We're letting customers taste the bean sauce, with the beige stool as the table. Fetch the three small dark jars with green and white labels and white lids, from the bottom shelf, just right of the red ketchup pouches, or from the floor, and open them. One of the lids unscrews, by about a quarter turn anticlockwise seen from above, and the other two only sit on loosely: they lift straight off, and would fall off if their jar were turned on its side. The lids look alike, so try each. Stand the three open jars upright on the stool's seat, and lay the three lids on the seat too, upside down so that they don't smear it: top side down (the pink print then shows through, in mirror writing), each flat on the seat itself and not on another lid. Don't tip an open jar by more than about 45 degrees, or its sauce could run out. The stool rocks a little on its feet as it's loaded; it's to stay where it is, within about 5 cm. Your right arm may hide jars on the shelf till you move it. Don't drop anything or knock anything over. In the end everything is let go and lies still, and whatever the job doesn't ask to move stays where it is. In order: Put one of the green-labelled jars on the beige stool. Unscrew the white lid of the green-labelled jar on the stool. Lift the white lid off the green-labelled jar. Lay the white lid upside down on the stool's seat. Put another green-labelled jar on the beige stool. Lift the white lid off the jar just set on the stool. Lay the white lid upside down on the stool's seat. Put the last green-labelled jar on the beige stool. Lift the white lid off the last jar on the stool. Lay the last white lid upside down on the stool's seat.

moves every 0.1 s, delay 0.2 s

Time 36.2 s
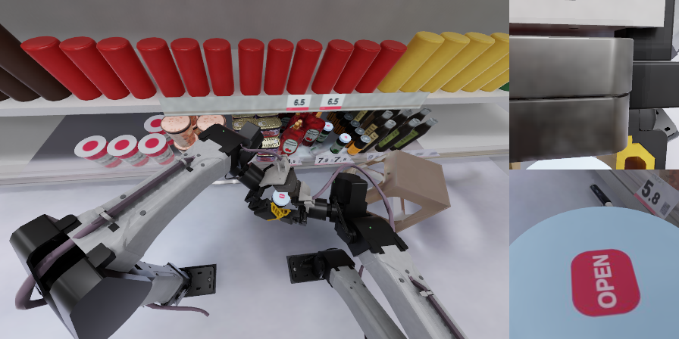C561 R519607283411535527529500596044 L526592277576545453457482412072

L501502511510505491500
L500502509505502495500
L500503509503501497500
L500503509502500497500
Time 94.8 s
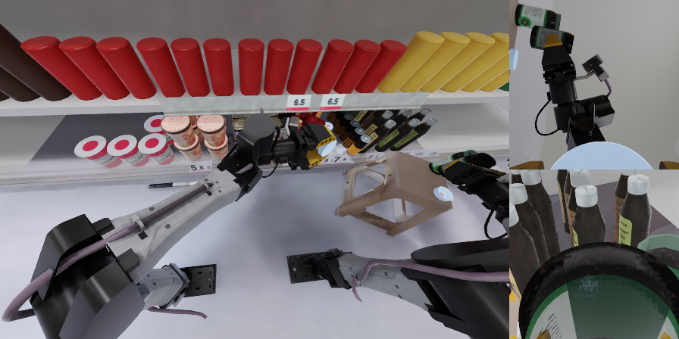C561 R656585305528529591595501470044 L550566307599493513491402516046

R503528496497505505490
R502529496497504505490
R501528497497503504490
R501529497497503504490
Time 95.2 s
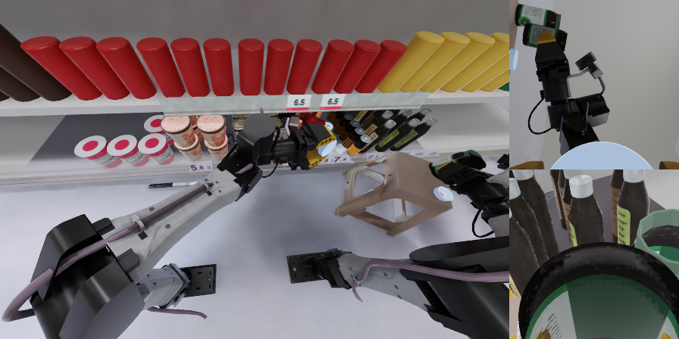C561 R656588305531529591594505467044 L550566307599493513491402516046

R501527497497503504490
R502525497497503504490
R502524497497503504490
R502523497497503504490
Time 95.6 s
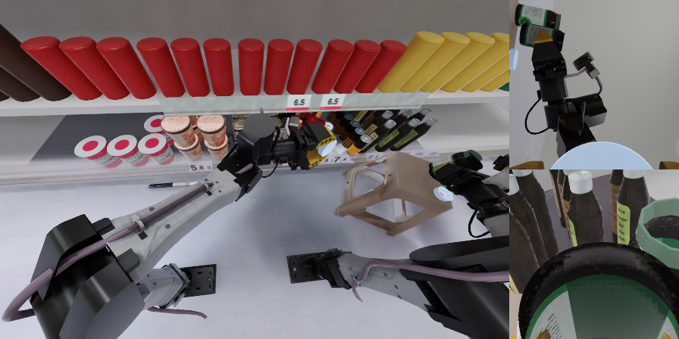C561 R655590305531529590594505466044 L550566307599493513491402516046

R502523497497503504490
R502524497497503504490
R502520498497503504490
R502514499498502503490
R502509500
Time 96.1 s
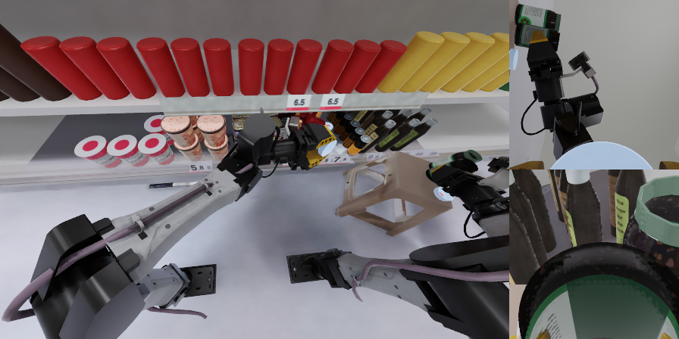C561 R655593305532531590593506465044 L550566307599493513491402516046

R501507500
R501505500
R500502500
hold
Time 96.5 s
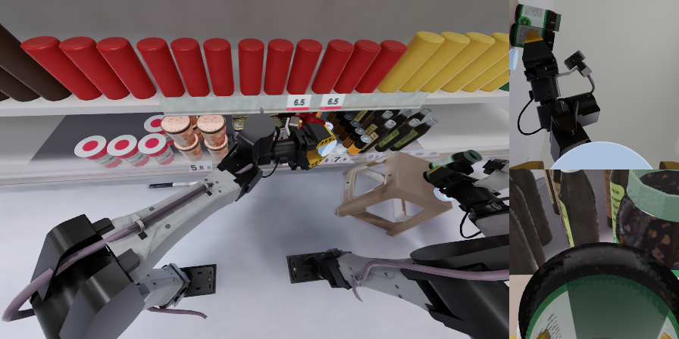C561 R656595305533533589593507463044 L550566307599493513491402516046

hold
hold
R500500500500500500527
R500500500500500500527
R499501500500500501516
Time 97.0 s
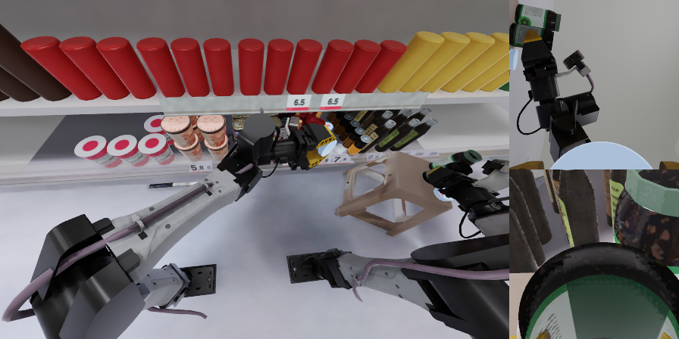C561 R656595305533533589593507463049 L550566307599493513491402516046

hold
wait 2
R498493493
R496485487
R495471479
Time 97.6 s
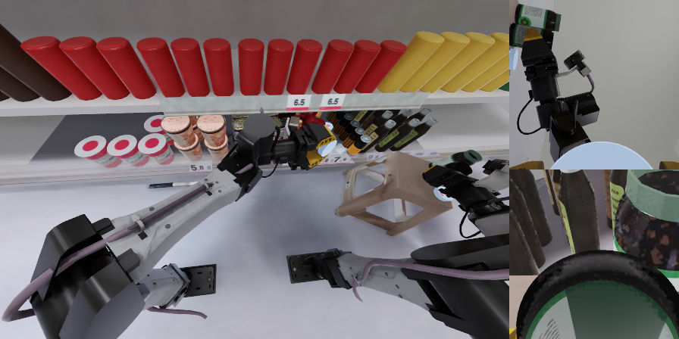C561 R656595305532533589593507464070 L550566307599493513491402516046

R496455474502500494500
R492448473503500491500
R485449477503499491500
R474460486504498492500
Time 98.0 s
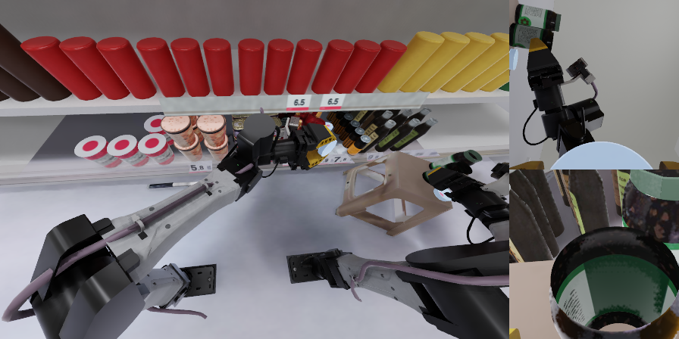C561 R652591300530536588592514463070 L550566307599493513491402516046

R468467492504499492500
R462480499504499495500
R460493504504500498500
R460500508505500501500
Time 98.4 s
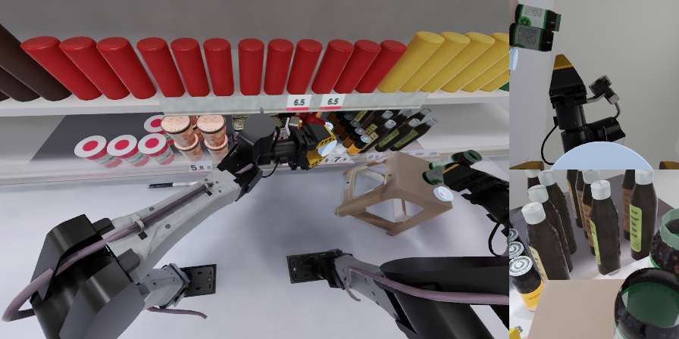C561 R644578296531529590593507465070 L550566307599493513491402516046

R461503509504501502500
R462502508504502503500
R464502508504503502500
R465502507504503502500
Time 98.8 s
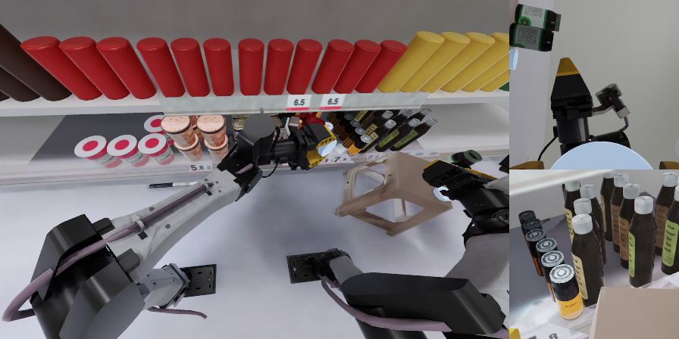C561 R628576299529523593595506469070 L550566307599493513491402516046

R466503506503503503500
R467503504504502502500
R468502503504501501500
R467503502505499502500
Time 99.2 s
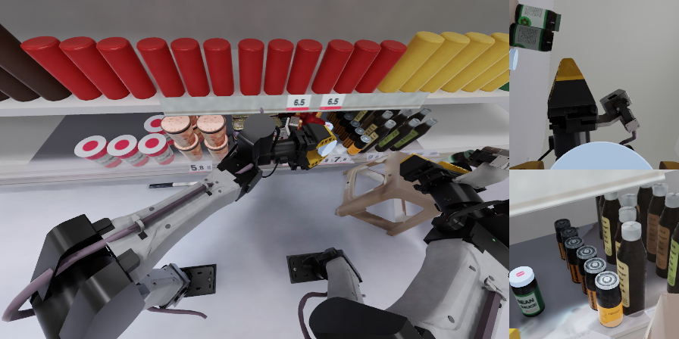C561 R613574303525517595596507474070 L550566307599493513491402516046

R467503501505498501500
R466503500505496501500
R466501500505495501500
R466501500505494500500
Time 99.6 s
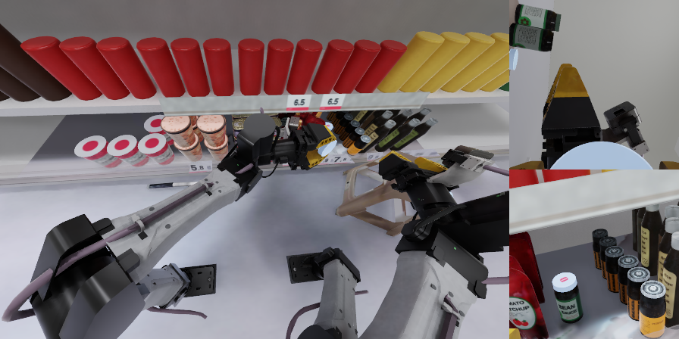C561 R598573304518510598598507481070 L550566307599493513491402516046

R466502500505494500500
R466501499506493500500
R466500498506492500500
R467501495506490501500
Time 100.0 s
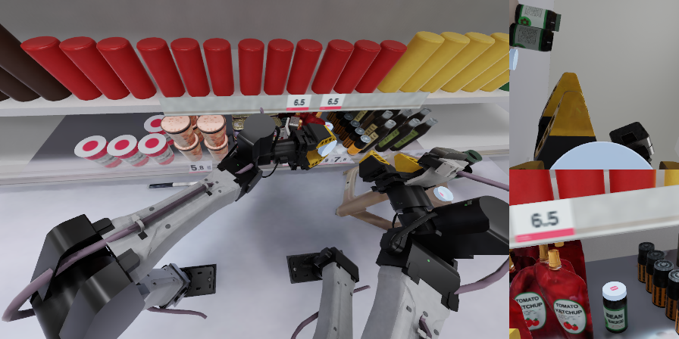C561 R583571304505502600600506495070 L550566307599493513491402516046

R467500493507487501500
R468500490507484501500
R468501488506480501500
R476504491503484501500
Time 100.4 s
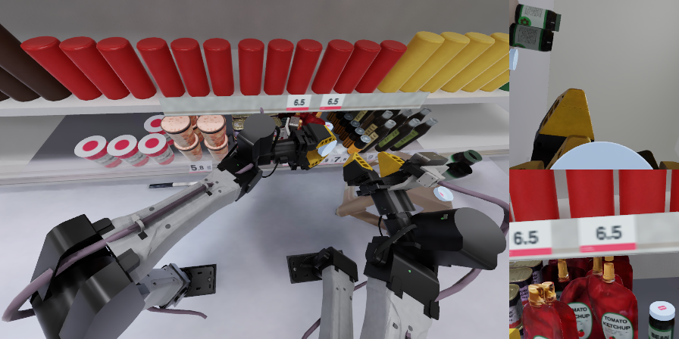C561 R570569302490493599599504510070 L550566307599493513491402516046

R479505490501484501500
R483504489502485501500
R484503489502486501500
R489507492499489503500
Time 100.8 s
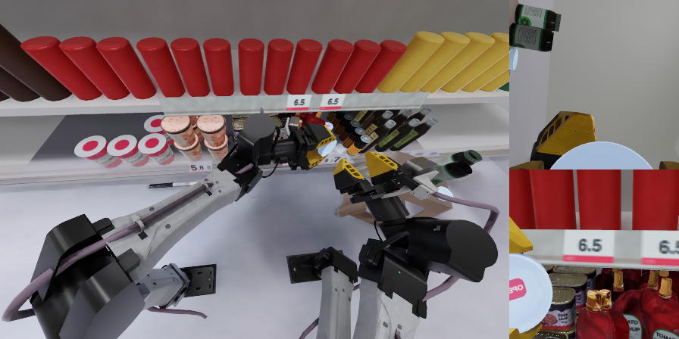C561 R561568299471486595595500530070 L550566307599493513491402516046

R491507494499491503500
R494506495499493502500
R495505496499494503500
R497505497499495503500
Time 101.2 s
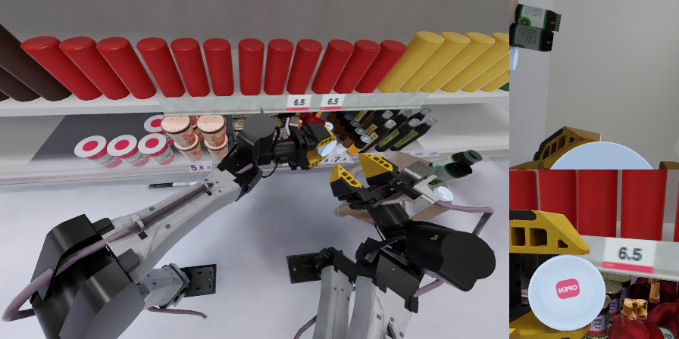C561 R556567296457483589590497543070 L550566307599493513491402516046

R498506497499495503500
R499507498498496504500
R502508501496497505500
R505508503496499505500
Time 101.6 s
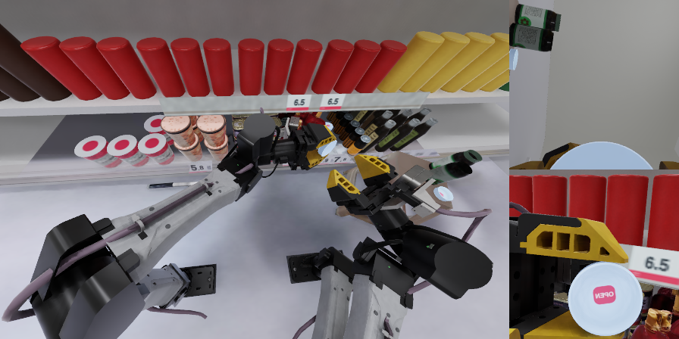C561 R552566293449480584586493550070 L550566307599493513491402516046

R507507505496501505500
R509507506496502504500
R509506506497503504500
R510506506498504504500
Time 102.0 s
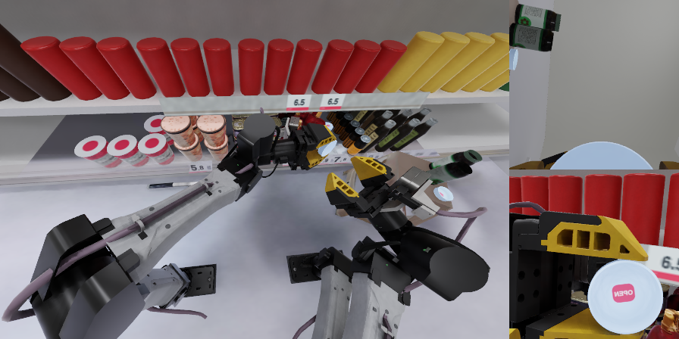C561 R551567292446481582584495555070 L550566307599493513491402516046

R507504505499503503500
R506501504500503502500
R505499503
R503499501
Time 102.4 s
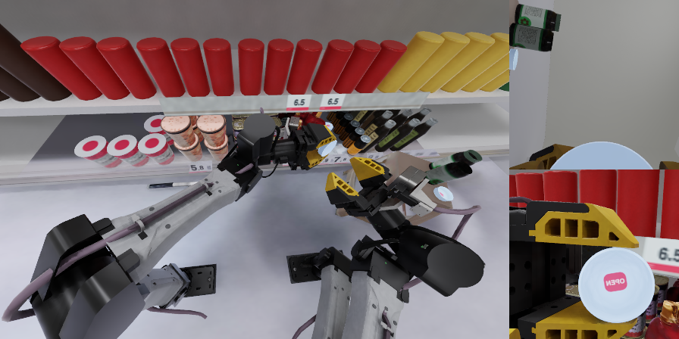C561 R552568293447482583584498554070 L550566307599493513491402516046

hold
hold
hold
hold
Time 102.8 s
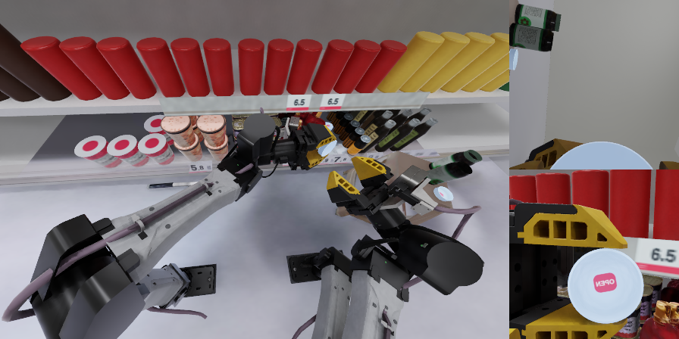C561 R553568293449481584585499552070 L550566307599493513491402516046

hold
R497499503
R495499507
R493497510
R491493511503500496500
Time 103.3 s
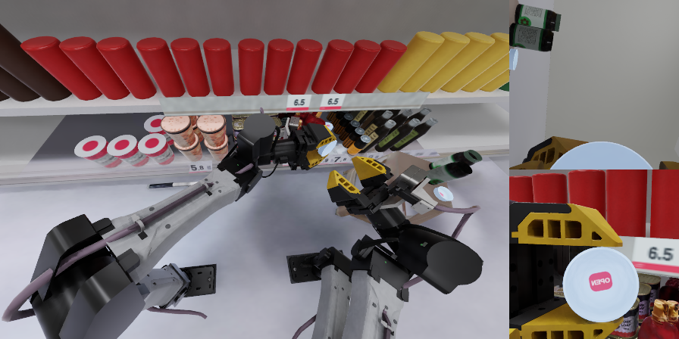C561 R553569294449481584586502552070 L550566307599493513491402516046

R492489512504501495500
R492485512506502495500
R491484511506502495500
R491485512505502495500
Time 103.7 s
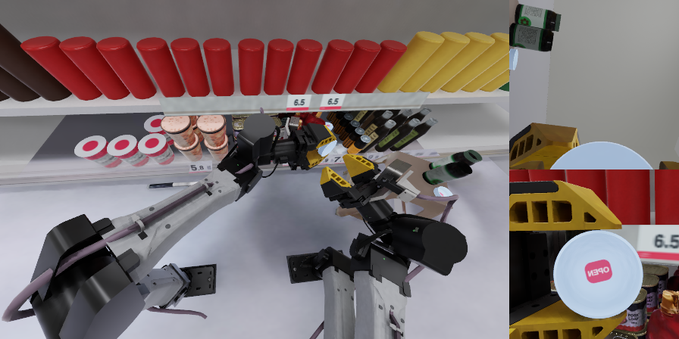C561 R551572298449483584585505553070 L550566307599493513491402516046

R492484511505502496500
R494484509505502496500
R494485508505501496500
R493485507505500496500
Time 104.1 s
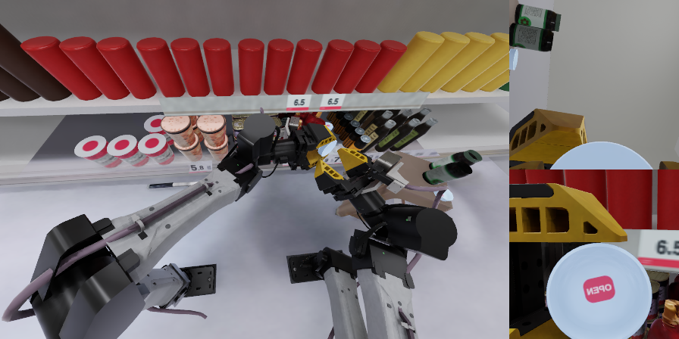C561 R548571302449483584585504552070 L550566307599493513491402516046

R492485506504500496500
R492483505505500496500
R493483503505500497500
R495485502505499497500
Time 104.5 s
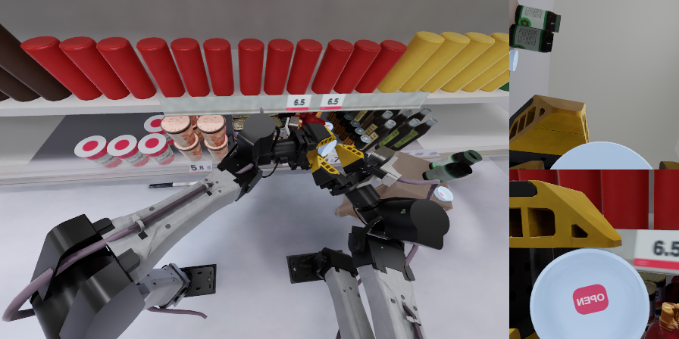C561 R547571305450484585586504551070 L550566307599493513491402516046

R495486500505499497500
R495486499504498497500
R495487498504498497500
R494487498504498497500
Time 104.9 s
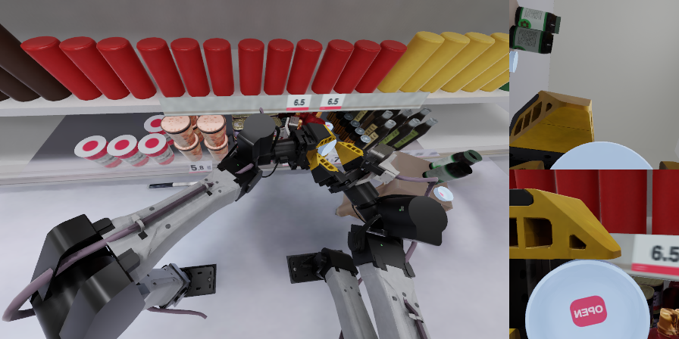C561 R547571306451483585586503550070 L550566307599493513491402516046

R495489497503498497500
R497492498502499498500
R498497499
R498500499
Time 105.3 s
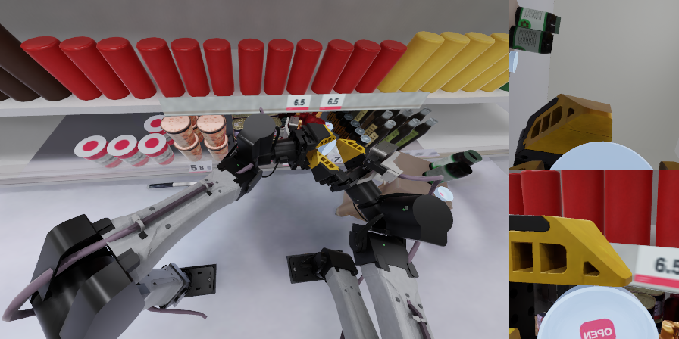C561 R546568306450481584586500551070 L550566307599493513491402516046

hold
hold
hold
hold
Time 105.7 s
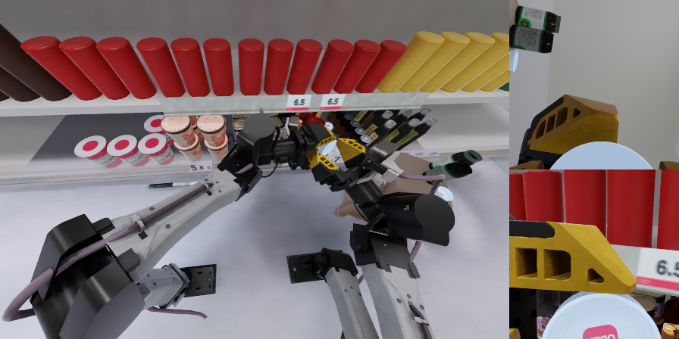C561 R546567306449482584586499551070 L550566307599493513491402516046

R500499499501500500464
R500499499501500500464
R500499499500500500484
R500499500500500500489
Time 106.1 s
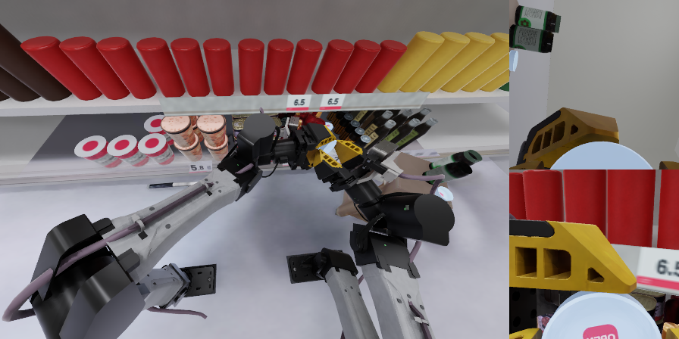C561 R546568306449482584586499552048 L550566307599493513491402516046

R500499499501500500489
R500499499501500500489
L499500500500500500525
L499500500500500500525
L500500500500500500516
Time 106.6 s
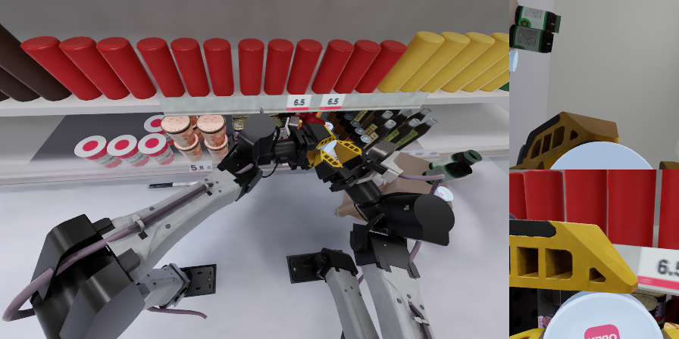C561 R546568306449482584586499552046 L550566307599493513491402516050

hold
hold
hold
R506503492
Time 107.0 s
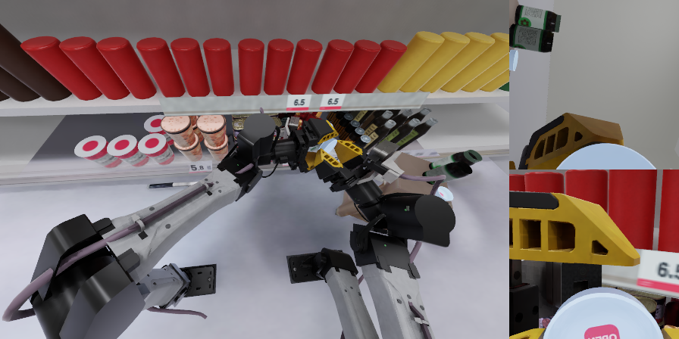C561 R546567306449481584586498552046 L550566307599493513491402516069

R511505484
R519511479495501502490
R523520478490502503490
R525525486483504506490 L490501499
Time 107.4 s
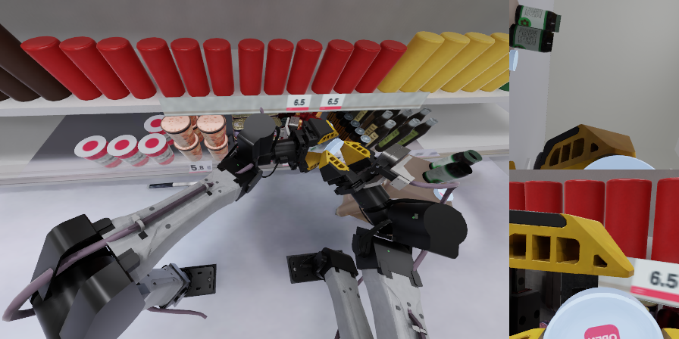C561 R549565302451479585587495549046 L550566307599493513491402516069

R525525494479505508490 L480502498
R525519501479507507490 L470506493505501502500
R526505502484509503490 L461506490511502503500
R528502504486511500490 L464503487519504504500
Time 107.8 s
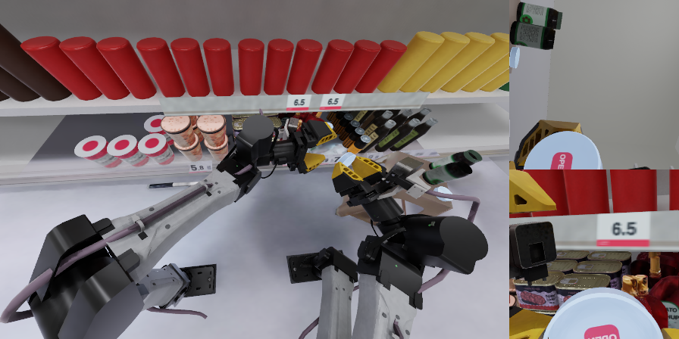C561 R559573299461493592591512539046 L548568306599494512492402516069

R531506506485512500490 L471504484524506505500
R533507507484513499490 L478507483526507506500
R536506508484515498490 L480511484527507507500
R538506509484516498490 L481511485529507507500
